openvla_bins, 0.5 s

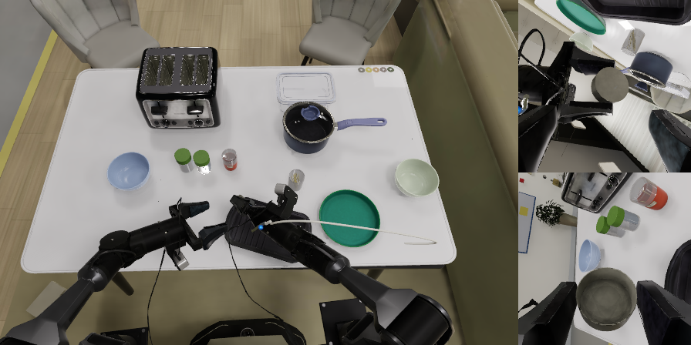R -39 83 845, -68 -38 63, 50 40 77, 49. L -113 108 801, 84 -27 47, -54 -47 70, 77. Camera 975, 1 -45 -89

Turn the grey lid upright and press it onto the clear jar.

128 128 128 128 129 128 22 135 130 144 147 113 167 226
